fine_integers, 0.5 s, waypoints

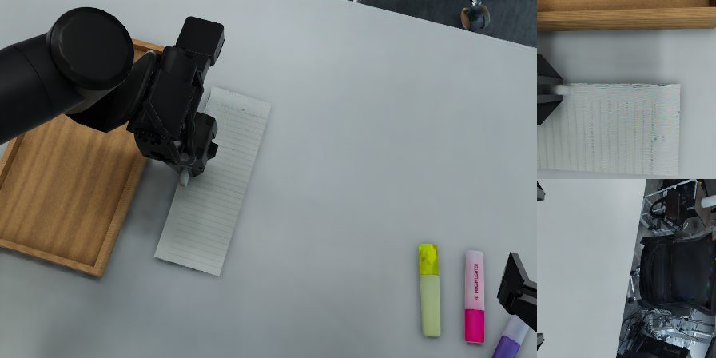R 353 -213 212, 79 16 -59, 19 -98 -2, 107. L 424 209 25, -1 0 -100, -6 -100 0, 9. Camera 171 44 834, 30 7 -95, 21 -98 0
35298,-21256,21197,-27063,-2470,-13683,10660,42428,20871,2519,-31377,949,94,891

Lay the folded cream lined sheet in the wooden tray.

35298,-21256,21197,-27063,-2470,-13683,10660,42845,25939,9038,-31328,862,-58,0
